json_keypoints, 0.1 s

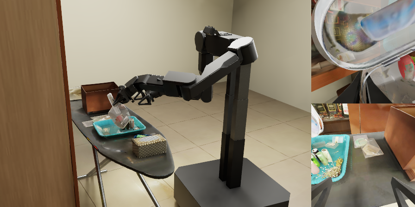R 449 -239 107, 93 -2 -36, -3 -100 -2, 99. L 653 16 197, 80 3 -60, -60 -4 -80, 8. Camera 1033 1686 823, -32 -88 -34, -94 34 0
{"right": {"points": [336.6, -236.4, 150.0, 450.4, -179.3, 108.2, 446.9, -298.3, 105.9]}, "left": {"points": [557.2, 11.8, 269.8, 644.5, 15.2, 186.4, 661.2, 16.3, 208.5]}}

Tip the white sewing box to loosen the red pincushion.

{"left": {"points": [566.1, 37.9, 289.9, 647.5, 39.3, 201.1, 660.8, 42.9, 215.6]}}
